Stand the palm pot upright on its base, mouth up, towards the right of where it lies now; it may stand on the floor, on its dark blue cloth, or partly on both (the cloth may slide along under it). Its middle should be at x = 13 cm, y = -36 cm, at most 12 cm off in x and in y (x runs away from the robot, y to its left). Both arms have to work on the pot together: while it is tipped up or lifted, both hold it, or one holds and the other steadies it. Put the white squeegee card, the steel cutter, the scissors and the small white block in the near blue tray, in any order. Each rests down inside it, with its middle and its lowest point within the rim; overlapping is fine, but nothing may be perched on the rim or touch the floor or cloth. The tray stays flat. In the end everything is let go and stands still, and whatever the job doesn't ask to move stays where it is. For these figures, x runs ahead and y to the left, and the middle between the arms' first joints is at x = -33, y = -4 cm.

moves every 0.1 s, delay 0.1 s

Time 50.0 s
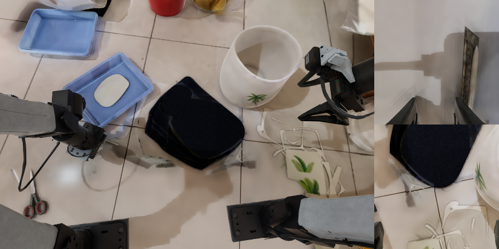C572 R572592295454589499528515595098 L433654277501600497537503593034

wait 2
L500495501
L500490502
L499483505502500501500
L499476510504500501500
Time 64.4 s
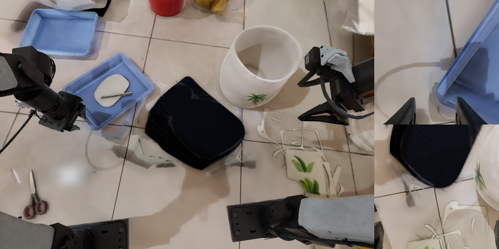C572 R572592295454589499528515595098 L420637289502600496537503593036

L472492467503524501500
L473493466503524502500
L473493466503524502505
L473493466503524502505
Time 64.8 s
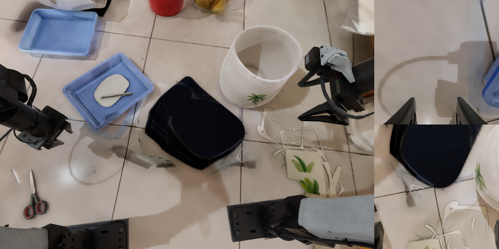C572 R572592295454589499528515595098 L413637279502600497553501585038

L473494466502524502500
L473495466502525502500
L473496465502525502500
L473496465502525503500
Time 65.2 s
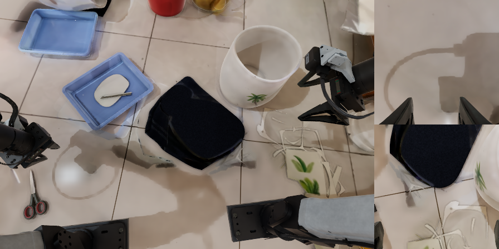C572 R572592295454589499528515595098 L405637267503600497568500574040

L474496466502525503505
L475496467502524503505
L477496469502523503500
L480497472501521503500
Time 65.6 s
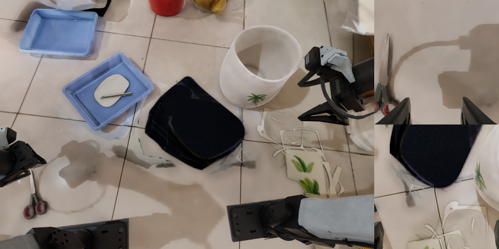C572 R572592295454589499528515595098 L397637256503600498580498560045

L486496481501516503500
L488496484501514503500
L489497485501512503500
L489497485501510503500
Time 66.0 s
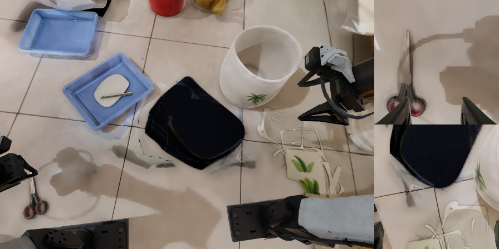C572 R572592295454589499528515595098 L393638251503600498588499548045

L491498486501509503500
L492498487501508502500
L494499488500507502500
L494499489500506502500
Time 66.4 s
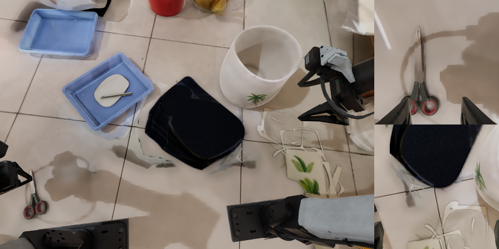C572 R572592295454589499528515595098 L391638248502600499591499542045

L494501490500506502500
L495502489500505502500
L497502490500504501500
L500502492
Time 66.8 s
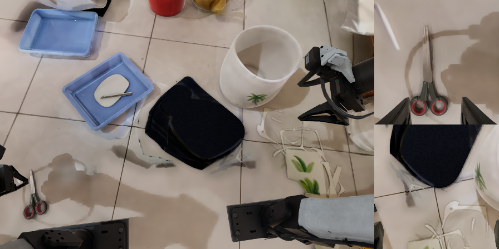C572 R572592295454589499528515595098 L389638246500600500593500538045

L501502493
L502502494
L502502494
L502502495
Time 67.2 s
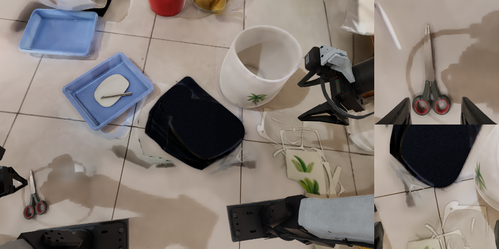C572 R572592295454589499528515595098 L389638245500600500593500537045

L502501496
L500500497
hold
hold
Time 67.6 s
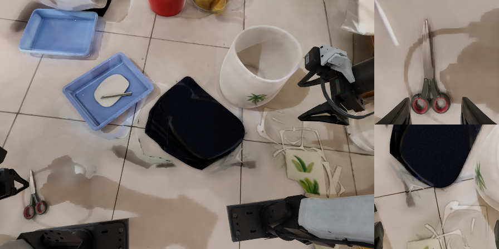C572 R572592295454589499528515595098 L389639244501600499593499537045

hold
hold
L498505501
L497512502
L498521501
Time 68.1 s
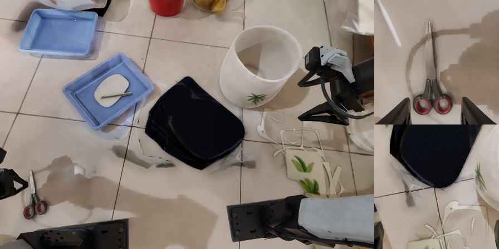C572 R572592295454589499528515595098 L387639245498600501593502536045

L501528499
L503521498498500497500
L503519497
L501517499
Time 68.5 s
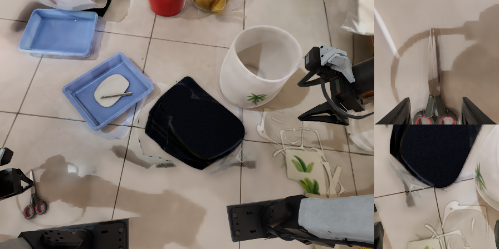C572 R572592295454589499528515595098 L387646245499600500593501536045

L503517498
L504515498
L503513498
L503513498
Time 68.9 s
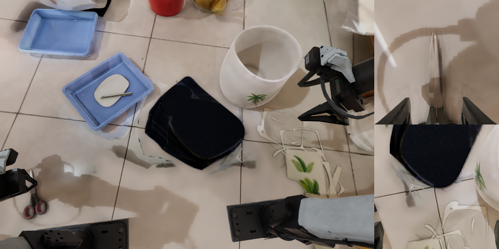C572 R572592295454589499528515595098 L386651245499600500593501536045

L503512498
L503512498
L503512499
L503510498
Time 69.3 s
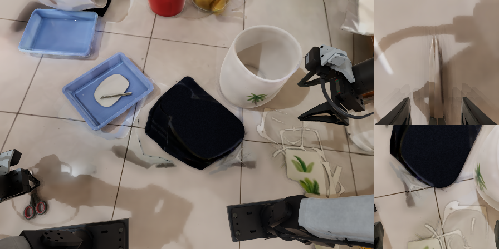C572 R572592295454589499528515595098 L386654245499600500593501536045

L503507499
L503504499
L502503499
L502503499
L503503499
L502503499
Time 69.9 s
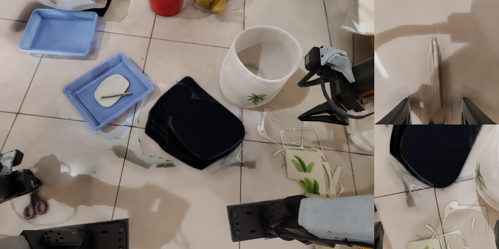C572 R572592295454589499528515595098 L387655245500600499593500536045

L501502500
hold
hold
hold
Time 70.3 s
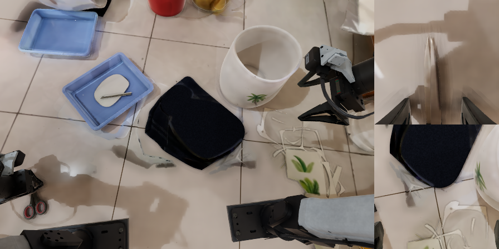C572 R572592295454589499528515595098 L387655245500600499593500536045

L499500501500500501460
L499499501500500501460
L500499500500500500478
L500499500500500500488
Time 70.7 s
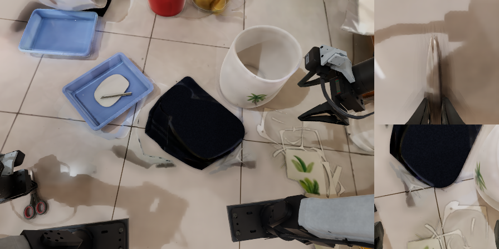C572 R572592295454589499528515595098 L387655245500600499593500536013

L500499500500500500488
L500499500500500500488
hold
L500500500
hold
L500501500
L500500500
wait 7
L500494500
L500489500
L501475504500501501490
L499462510501503502490
L499457520503506505490
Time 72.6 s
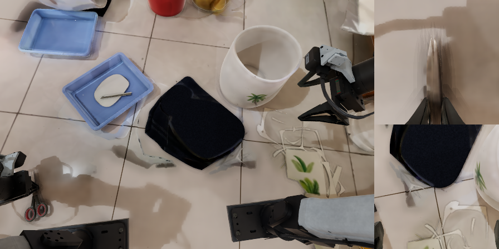C572 R572592295454589499528515595098 L390651243505600497593497536013

L501460530503509506490
L505466537503511505490
L507469540503511505490
L507473543504512505490
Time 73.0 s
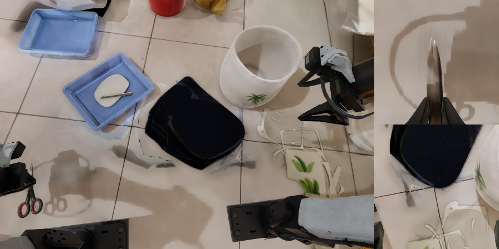C572 R572592295454589499528515595098 L396641251504600496597497524013

L509476545504512505490
L511479546505512504490
L513481546505513504490
L514482547505513504490
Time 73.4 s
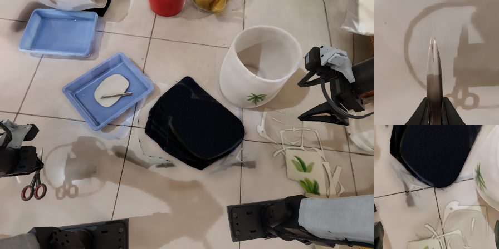C572 R572592295454589499528515595098 L402637262503600495600498508013

L515483548505513503490
L516485548504513503490
L518488547504513502490
L520493545502513501490
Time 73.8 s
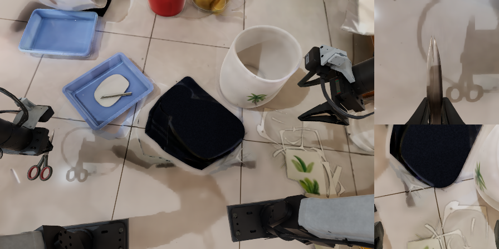C572 R572592295454589499528515595098 L409633277500600498599500489013

L521495544502513500490
L521496545502513500490
L522496545502514500490
L523496545502514500490
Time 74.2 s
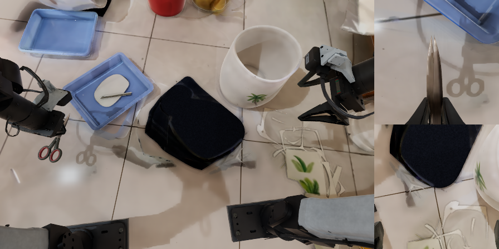C572 R572592295454589499528515595098 L416633289500600497597499474013

L524496545503515500490
L525496545503515500490
L525496544502516500490
L525497544502516500490
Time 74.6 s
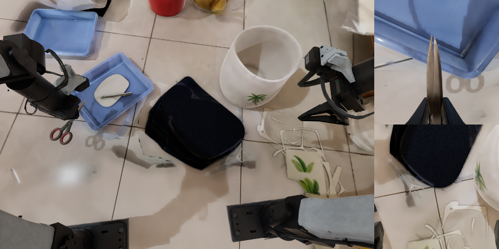C572 R572592295454589499528515595098 L423633300500600498592500462013

L525497545502517500490
L526497545503517500490
L526497545503517500490
L527499543502517499490
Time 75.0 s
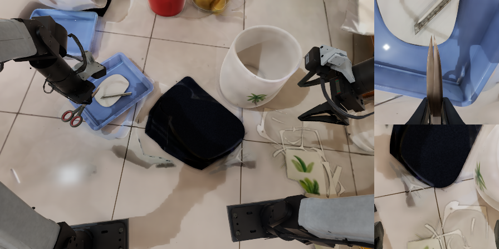C572 R572592295454589499528515595098 L430633312499600498585500447013

L527502543502517499490
L525510540502516499490
L525517537502516499490
L520523528502513499490
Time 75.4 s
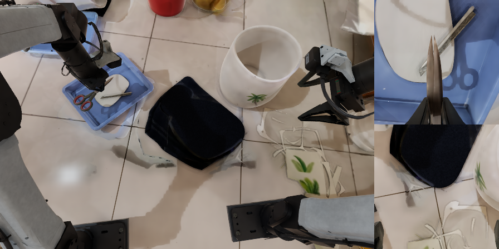C572 R572592295454589499528515595098 L437637324499600498576500435013

L516525521501510499490
L511517514501507499490
L509514514503505499490
L508512513504504499490
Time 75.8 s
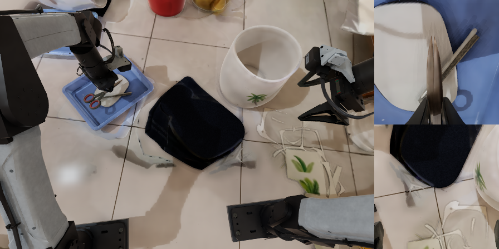C572 R572592295454589499528515595098 L439645326499600496571498430013

L509512512503503499490
L509513508502503499490
L508512507502503499490
L508509507502502499490
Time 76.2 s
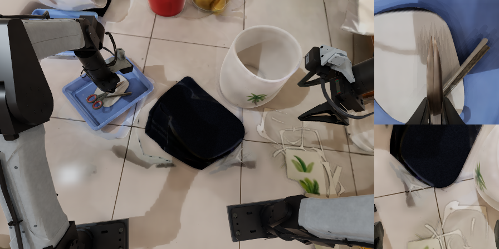C572 R572592295454589499528515595098 L439648328499600498571500430013

L508510504
L508509503
L508510503
L508510504
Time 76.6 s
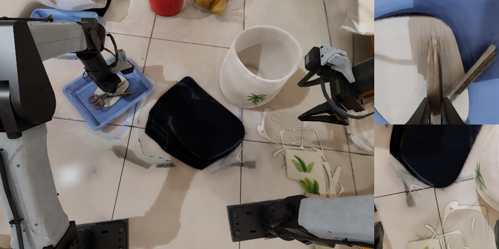C572 R572592295454589499528515595098 L439650328499600499571500429013

L508509503
L508507503
L508504503
L508503503
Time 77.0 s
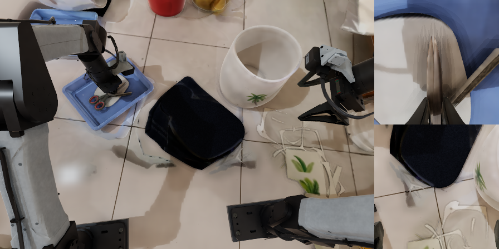C572 R572592295454589499528515595098 L439652328499600499571500429013

L508503503
L508503503
L507503502
L505501503
L503500503
